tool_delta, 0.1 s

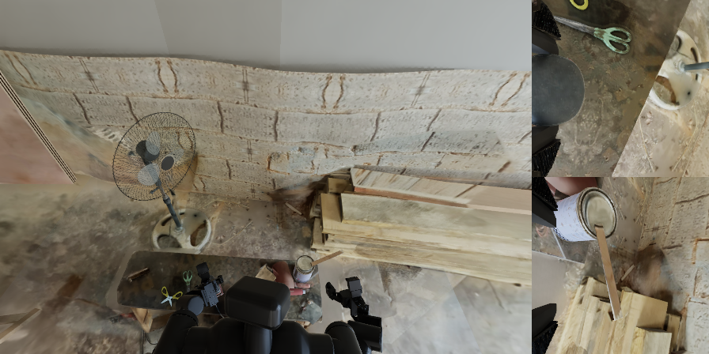R 344 1226 456, -15 58 80, 98 -2 19, 82. L -308 1316 477, -24 83 50, 90 0 43, 71. Camera 1443, 0 73 69, 100 0 0

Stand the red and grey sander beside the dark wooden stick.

L518473504502502498459
